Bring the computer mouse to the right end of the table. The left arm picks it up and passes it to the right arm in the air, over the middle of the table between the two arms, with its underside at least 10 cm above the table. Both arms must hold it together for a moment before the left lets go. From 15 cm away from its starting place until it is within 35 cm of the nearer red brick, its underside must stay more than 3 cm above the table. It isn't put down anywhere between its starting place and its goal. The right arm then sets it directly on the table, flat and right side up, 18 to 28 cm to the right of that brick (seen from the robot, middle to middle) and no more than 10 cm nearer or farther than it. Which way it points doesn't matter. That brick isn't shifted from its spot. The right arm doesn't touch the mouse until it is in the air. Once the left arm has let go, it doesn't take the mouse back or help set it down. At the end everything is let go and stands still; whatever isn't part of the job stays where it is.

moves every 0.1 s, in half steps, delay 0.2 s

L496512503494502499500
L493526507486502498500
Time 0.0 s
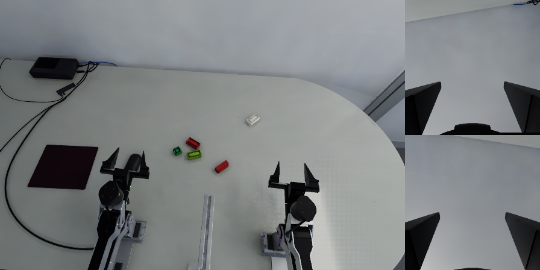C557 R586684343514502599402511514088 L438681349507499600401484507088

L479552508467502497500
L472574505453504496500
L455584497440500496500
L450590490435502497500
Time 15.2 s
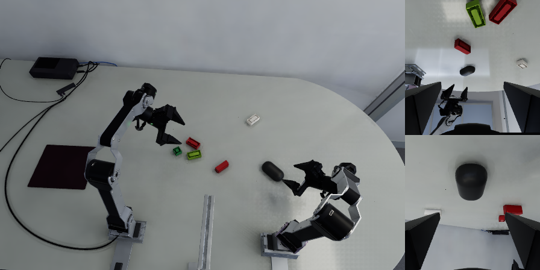C557 R592714343447568551429497430088 L484681370573568492510500599088

done
